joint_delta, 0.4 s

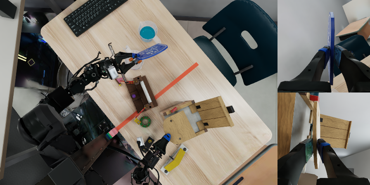R joints -1 53 -64 94 -66 -35 -44, 273 -153 181, 97 24 -10, 6 14 99, 5. L joints 6 -21 -3 94 9 -13 -28, 364 163 309, 89 -37 26, -23 -86 -46, 5. Camera 251 21 1074, 4 5 -100, 78 -62 0

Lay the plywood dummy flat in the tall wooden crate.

R499499502499497500500495 L481517529467602607433495
